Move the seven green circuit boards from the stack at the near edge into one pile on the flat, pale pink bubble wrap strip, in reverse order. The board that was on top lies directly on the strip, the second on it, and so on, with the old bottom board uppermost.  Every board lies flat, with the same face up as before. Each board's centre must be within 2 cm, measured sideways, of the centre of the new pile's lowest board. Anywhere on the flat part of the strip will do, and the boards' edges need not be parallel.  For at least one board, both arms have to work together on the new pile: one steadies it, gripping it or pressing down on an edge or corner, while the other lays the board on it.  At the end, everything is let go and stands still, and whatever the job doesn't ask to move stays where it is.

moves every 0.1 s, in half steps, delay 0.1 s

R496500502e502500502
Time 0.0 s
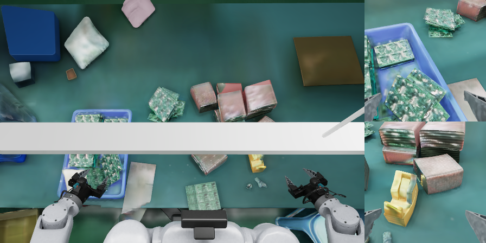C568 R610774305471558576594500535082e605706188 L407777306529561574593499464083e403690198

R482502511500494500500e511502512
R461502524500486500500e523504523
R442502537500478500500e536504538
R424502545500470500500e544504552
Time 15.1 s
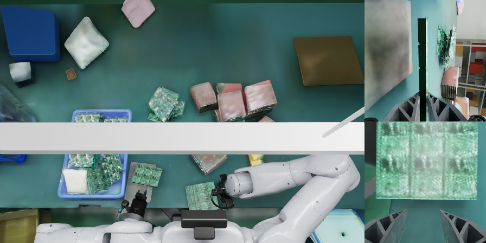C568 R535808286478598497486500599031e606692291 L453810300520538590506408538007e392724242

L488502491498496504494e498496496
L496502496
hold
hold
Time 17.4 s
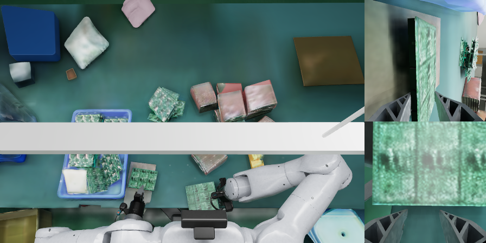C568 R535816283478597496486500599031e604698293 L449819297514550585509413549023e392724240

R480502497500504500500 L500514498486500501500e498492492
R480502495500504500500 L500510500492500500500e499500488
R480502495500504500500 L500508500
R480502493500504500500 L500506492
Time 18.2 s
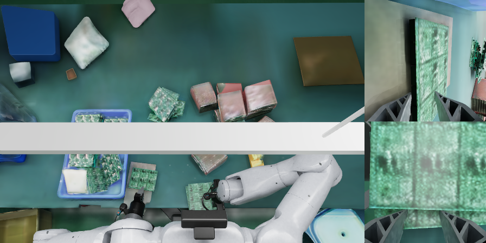C568 R527816282478598498494500600031e601704295 L449821295514556582509417555023e392723238

R476500495502504500500 L497502486
R494496496 L497502488e501500484
R508490496e502478502 L497502488e501500482
R512492501e500476502 L498502490
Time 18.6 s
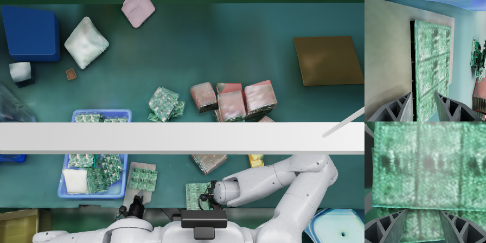C568 R524816281478598499496500600031e600706296 L448821293514556582509417555023e392723237

R514490505 L499496488
R516488503 L499490488
R520486503 L497486488
R520486505 L498484490
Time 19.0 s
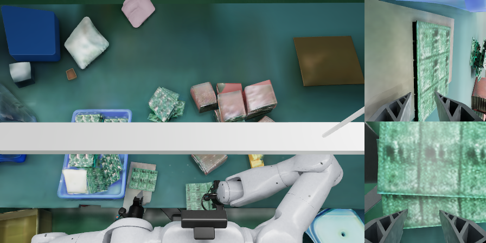C568 R527813281478598499496500600031e602702295 L448820291514556582509417555023e392721236

R520486503 L498482490
R520486503 L500482490
R520486503 L500482490
R520486505 L500482490
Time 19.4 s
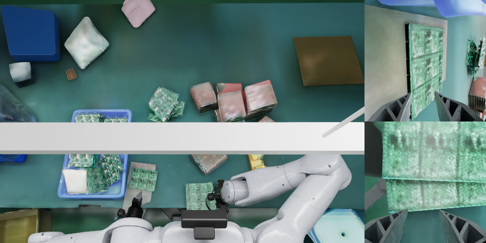C568 R531811281478598499496500600031e605699293 L448816290514556582509417555023e391719236

R512492505 L498490494
R504496504 L500498496
Le502500490
Le502502490
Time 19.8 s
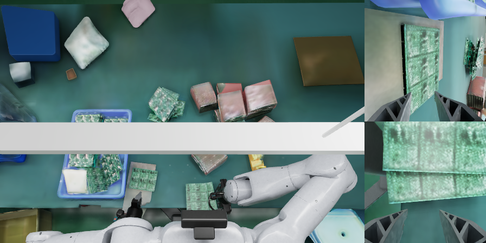C568 R533809282478598499496500600031e607696291 L448814289514556582509417555023e390716237

hold
hold
hold
hold
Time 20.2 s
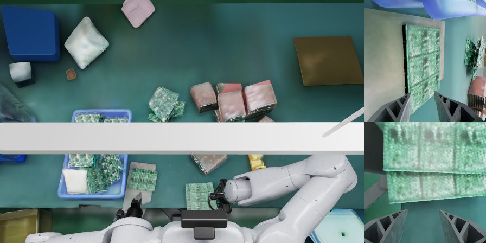C568 R533809282478598499496500600031e607696291 L448814288514556582509417555023e390716236

hold
hold
L506500500502502500500e502504498
L526498503506510496500e502510500
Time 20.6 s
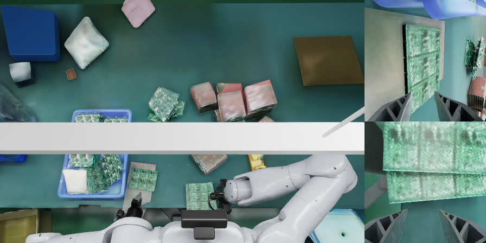C568 R533809282478598499496500600031e607696291 L448814289514556582509417555023e390717236

L550496504510522492500e504516504
L574494503514532489500e506522508
L592492498515540487500e509528512
L606492487517548487500e509532516
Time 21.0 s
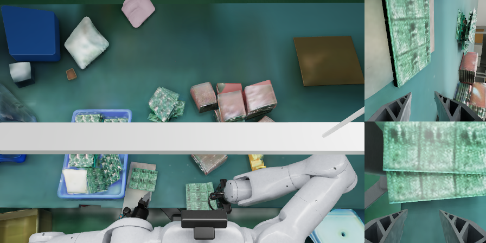C568 R533809282478598499496500600031e607696291 L461812289533548581513412546023e391720237

L609494473518554489500e511534522
L604500457516558491500e511532526
L594504448516558493500e511530530
L578508445514554497500e511526530
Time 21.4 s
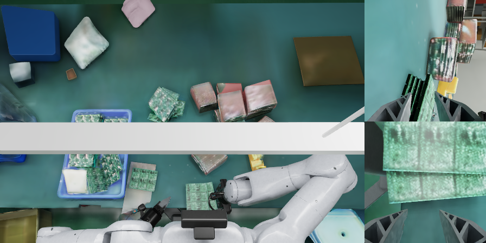C568 R533809282478598499496500600031e607696291 L481811282564536568519407531023e393726240

L558512447512546499500e509520528
L538512458508536500500e507514522
L519510473504522502500e505508514
L506504492502508502500e502502506
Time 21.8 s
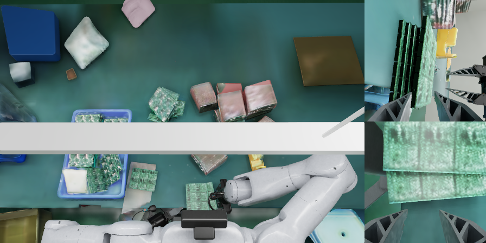C568 R533809282478598499496500600031e607696291 L495812271585529544526404514023e395730245

hold
hold
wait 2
L502510504
L506518508500502500500
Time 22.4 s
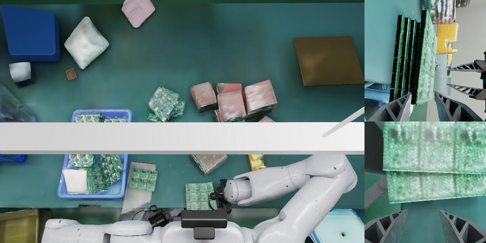C568 R533809282478598499496500600031e607696291 L496813270586530542526404513023e395730246

L511518512502504500500
L511516514
L515510515
L519504513
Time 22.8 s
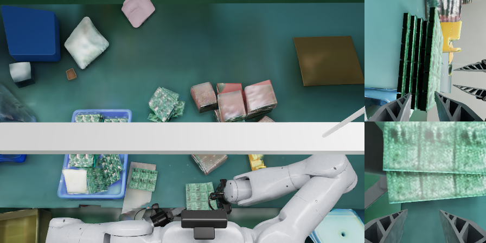C568 R533809282478598499496500600031e607696291 L498816271587529540527404512023e397733247

L521500515
L523498515
L519498513
L514496509
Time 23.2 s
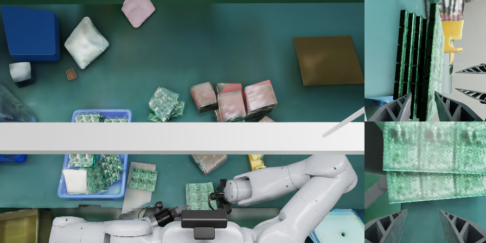C568 R533809282478598499496500600031e607696291 L502817273587530540527405512023e399736248

L506490508504500492500
L502480506507500484500
L498482504507498486477
L500484502505498488477
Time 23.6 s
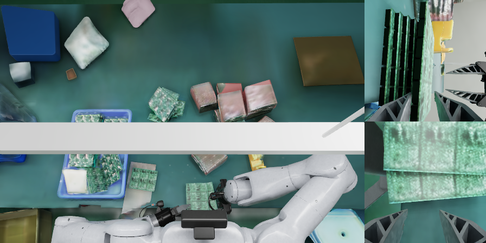C568 R533809282478598499496500600031e607696291 L503814274589522541520402509017e399737248

L502482502504500494490
L498484504500500500494
L490480502500500500494
L482482505500500500494
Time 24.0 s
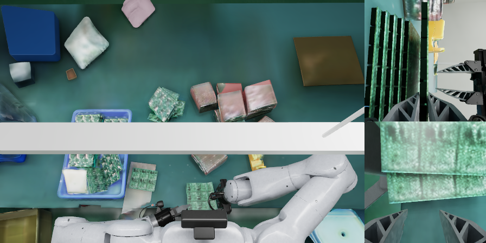C568 R533809282478598499496500600031e607696291 L503811274589518541516402508007e399737248

L480486503
L480484503
L480484503
L478486505
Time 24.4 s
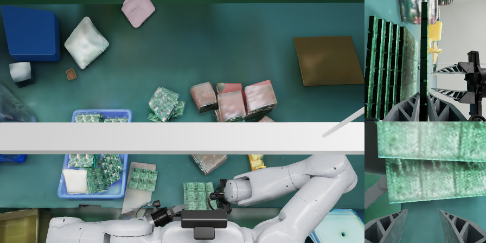C568 R533809282478598499496500600031e607696291 L500808274589518541516402508007e397733247

L486490505
L494496504
L500496504
L500496504
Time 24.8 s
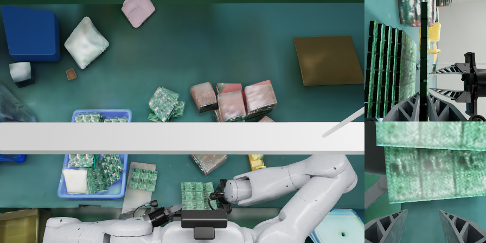C568 R533809282478598499496500600031e607696291 L497807274589518541516402508007e396731247

L500498504
L498498502
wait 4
L504498504502496500494e502504498
L513492513502490498494e506512490
L525486525504482496494e509520480
L530480539504472496494e515530467
L528476547502462496494e520532455
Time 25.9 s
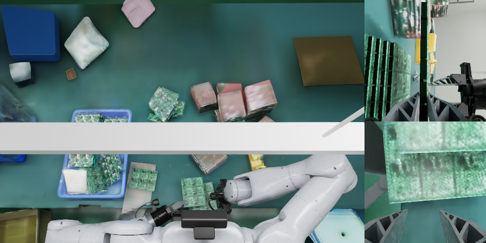C568 R533809282478598499496500600031e607696291 L500805280585516551515401506007e397733244

L515472557502452496494e523534443
L491476562498444498494e527530433
L461486562492438500494e529522423
L430494555488434505494e530514413
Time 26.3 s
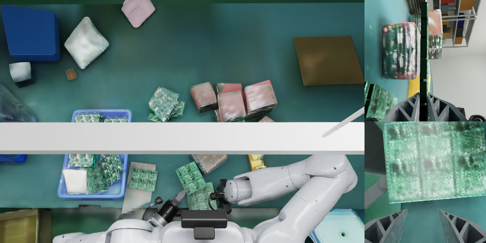C568 R533809282478598499496500600031e607696291 L499800293561515578512401509007e402739233

L404504540484432509494e530504409
L381512523483432513494e530494411
L370518502481436515494e528484417
L369518486481442515494e525478425
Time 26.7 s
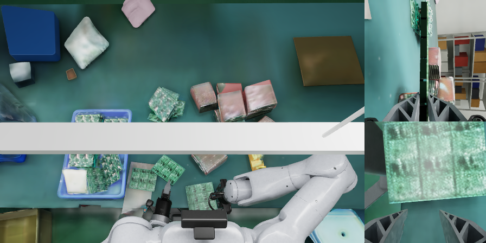C568 R533809282478598499496500600031e607696291 L478801301516527595512404525007e407740216

L383516475483452513494e521476439
L409512472486466511494e516478453
L445506478492480508494e511486471
L479504489496492504494e505494488
